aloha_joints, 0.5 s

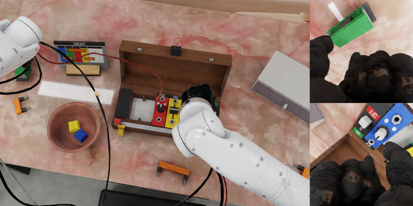R joints -56 -56 23 -109 -81 27 65, 432 -101 116, -1 0 -100, -100 2 1, 30, tips 10 -124 199, 7 -168 198, 8 -122 129, 21 -120 123, 31 -118 111. L joints 7 -45 32 -58 -79 59 26, 529 501 101, 37 -14 -92, -14 97 -20, 45, tips -16 114 192, -14 174 195, -1 122 126, 9 123 120, 18 125 101. Camera 85 -24 957, 38 6 -93, 15 -99 0
[0.118, -0.790, 0.558, -1.015, -1.375, 1.028, 0.459, 0.48, -0.016, 0.114, 0.192, -0.014, 0.174, 0.195, -0.001, 0.122, 0.126, 0.009, 0.123, 0.120, 0.018, 0.125, 0.101, -0.969, -0.979, 0.410, -1.908, -1.418, 0.476, 1.139, 0.31, 0.010, -0.124, 0.199, 0.007, -0.168, 0.198, 0.008, -0.122, 0.129, 0.021, -0.120, 0.123, 0.031, -0.118, 0.111]

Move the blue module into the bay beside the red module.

[0.118, -0.790, 0.558, -1.015, -1.375, 1.028, 0.459, 0.50, -0.016, 0.114, 0.192, -0.014, 0.174, 0.195, -0.001, 0.122, 0.126, 0.009, 0.123, 0.120, 0.018, 0.125, 0.100, -0.979, -0.944, 0.420, -1.928, -1.409, 0.474, 1.118, 0.34, 0.010, -0.124, 0.199, 0.007, -0.168, 0.198, 0.008, -0.122, 0.129, 0.021, -0.120, 0.123, 0.031, -0.118, 0.111]
